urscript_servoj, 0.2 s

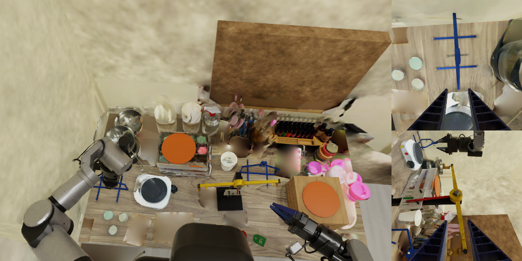R joints 17 -65 5 -91 10 -67 -123, 306 -266 276, 45 89 0, 0 0 100, 34. L joints -50 62 -41 -92 62 95 -34, 406 343 148, 4 24 -97, 100 -5 3, 34. Camera 31 14 1301, 48 1 -88, 7 -100 2
servoj([0.2895, -1.1379, 0.0854, -1.5938, 0.1823, -1.1709, -2.1411]) # right
rq_move(171) # right
servoj([-0.8775, 1.0802, -0.7100, -1.6060, 1.0746, 1.6569, -0.5861]) # left
rq_move(170) # left

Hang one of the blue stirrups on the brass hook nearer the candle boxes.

rq_move(170) # right
servoj([-0.9311, 1.0909, -0.7929, -1.5596, 1.1126, 1.6278, -0.6075]) # left
rq_move(169) # left
